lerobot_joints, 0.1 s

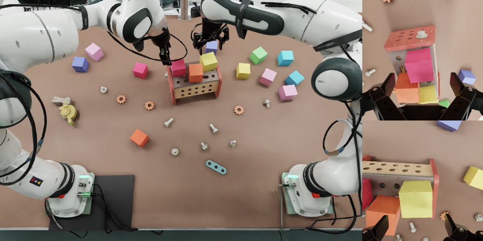R joints 17 42 32 -65 -14 89 29, 526 -101 253, -23 -8 -97, 29 -96 1, 88. L joints -24 15 -18 -105 -4 129 -131, 495 79 265, 3 -22 -98, 100 5 2, 88. Camera -87 27 1040, 35 0 -94, 0 -100 0
{"right_j1.pos": 16.6, "right_j2.pos": 41.9, "right_j3.pos": 32.2, "right_j4.pos": -64.7, "right_j5.pos": -14.5, "right_j6.pos": 89.1, "right_j7.pos": 29.3, "right_grip.pos": 100, "left_j1.pos": -24.3, "left_j2.pos": 15.5, "left_j3.pos": -17.6, "left_j4.pos": -104.6, "left_j5.pos": -4.0, "left_j6.pos": 128.6, "left_j7.pos": -131.1, "left_grip.pos": 100}

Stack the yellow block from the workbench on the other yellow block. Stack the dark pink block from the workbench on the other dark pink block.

{"right_j1.pos": 16.4, "right_j2.pos": 41.5, "right_j3.pos": 32.3, "right_j4.pos": -65.4, "right_j5.pos": -14.1, "right_j6.pos": 89.3, "right_j7.pos": 29.4, "right_grip.pos": 100, "left_j1.pos": -25.9, "left_j2.pos": 17.6, "left_j3.pos": -17.3, "left_j4.pos": -102.8, "left_j5.pos": -3.1, "left_j6.pos": 130.1, "left_j7.pos": -137.5, "left_grip.pos": 100}
